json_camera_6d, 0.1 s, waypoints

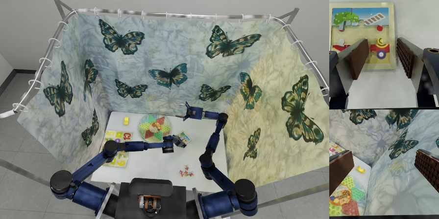R 83 4 1291, -99 -14 9, 13 -98 -12, 75. L 147 266 1472, 39 25 89, 62 64 -45, 38. Camera 1390, 2 -57 -82
{"right": {"position": [0.083, 0.004, 1.291], "rotation": [-0.108, 0.107, -0.988, 0.128, -0.984, -0.121], "gripper": 0.075}, "left": {"position": [0.147, 0.266, 1.472], "rotation": [0.677, -0.729, -0.098, 0.622, 0.639, -0.453], "gripper": 0.038}}

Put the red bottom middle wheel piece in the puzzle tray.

{"right": {"position": [0.080, 0.006, 1.291], "rotation": [-0.105, 0.103, -0.989, 0.126, -0.985, -0.116], "gripper": 0.075}, "left": {"position": [0.145, 0.263, 1.474], "rotation": [0.674, -0.734, -0.088, 0.624, 0.629, -0.464], "gripper": 0.039}}
